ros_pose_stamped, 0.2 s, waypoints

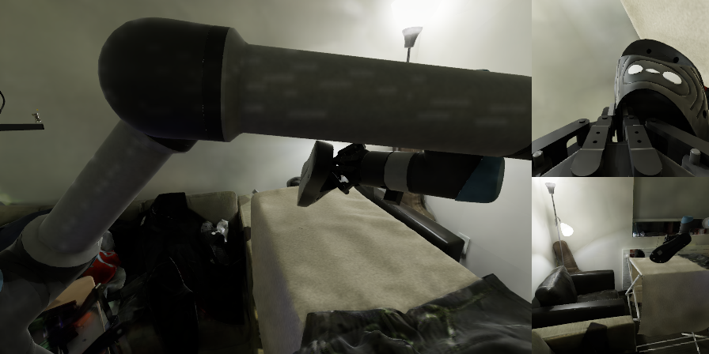R 638 -131 287, 6 99 -13, -62 -6 -78, 6. Camera 161 -436 447, 63 70 -33, 74 -67 -3
pose: {position: {x: 0.6384, y: -0.1305, z: 0.2865}, orientation: {x: -0.701, y: 0.269, z: 0.196, w: 0.631}}
gripper: {position: 0.0060}

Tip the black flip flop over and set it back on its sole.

pose: {position: {x: 0.6386, y: -0.1288, z: 0.2973}, orientation: {x: -0.770, y: 0.190, z: 0.116, w: 0.598}}
gripper: {position: 0.0001}
